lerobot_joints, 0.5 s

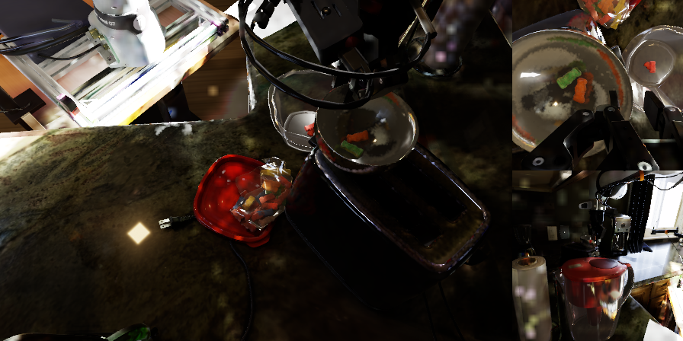R joints 18 4 -20 -108 2 114 -63, 583 -12 236, -1 0 -100, -87 50 1, 32. Camera 687 -307 568, -30 34 -89, 75 66 0
{"j1.pos": 18.1, "j2.pos": 4.3, "j3.pos": -20.2, "j4.pos": -108.4, "j5.pos": 2.3, "j6.pos": 113.8, "j7.pos": -63.4, "grip.pos": 36}

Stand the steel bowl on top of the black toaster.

{"j1.pos": 18.1, "j2.pos": 3.5, "j3.pos": -20.3, "j4.pos": -108.1, "j5.pos": 2.3, "j6.pos": 113.6, "j7.pos": -63.3, "grip.pos": 36}
